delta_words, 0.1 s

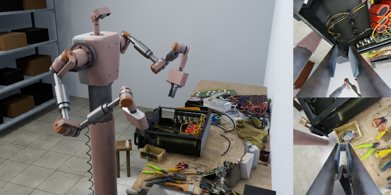R -28 702 1391, 24 91 35, 64 13 -76, 11. L 154 618 1734, -31 93 -22, 56 0 -83, 21. Camera 879, 0 34 94, 100 0 0

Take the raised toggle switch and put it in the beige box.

R right 8 down 18 away 7 tipaway 0 close 3 L left 1 down 2 tipaway 0 close 1
